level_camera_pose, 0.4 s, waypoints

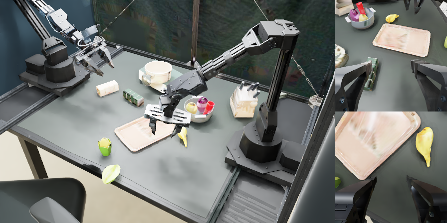R -14 730 799, -15 97 20, 98 17 -12, 55. L -239 629 1061, 70 53 -48, -58 3 -82, 55. Camera 803, 0 62 78, 100 0 0
R496683450485597520598517488055 L440657515570553452442503418055

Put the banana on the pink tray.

R499678451486597521599515494055
